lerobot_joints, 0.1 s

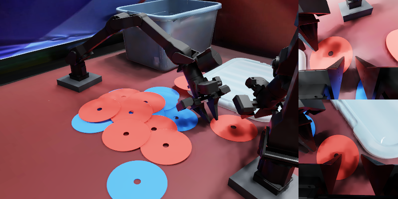R joints -58 86 34 -19 -21 -32, 225 -266 39, 14 45 -88, 86 -49 -12, 49. L joints 6 146 113 -18 21 33, 126 -181 35, -16 -67 -73, -93 35 -11, 26. Camera -516 -527 499, 62 62 -49, 71 -71 0
{"right_j1.pos": -58.1, "right_j2.pos": 85.5, "right_j3.pos": 33.7, "right_j4.pos": -19.2, "right_j5.pos": -20.7, "right_j6.pos": -31.6, "right_grip.pos": 57, "left_j1.pos": 6.0, "left_j2.pos": 145.6, "left_j3.pos": 112.8, "left_j4.pos": -17.9, "left_j5.pos": 20.6, "left_j6.pos": 32.9, "left_grip.pos": 30}

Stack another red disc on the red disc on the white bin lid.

{"right_j1.pos": -58.6, "right_j2.pos": 86.0, "right_j3.pos": 34.1, "right_j4.pos": -20.0, "right_j5.pos": -20.6, "right_j6.pos": -31.6, "right_grip.pos": 58, "left_j1.pos": 5.5, "left_j2.pos": 147.3, "left_j3.pos": 115.5, "left_j4.pos": -18.6, "left_j5.pos": 20.5, "left_j6.pos": 33.9, "left_grip.pos": 30}
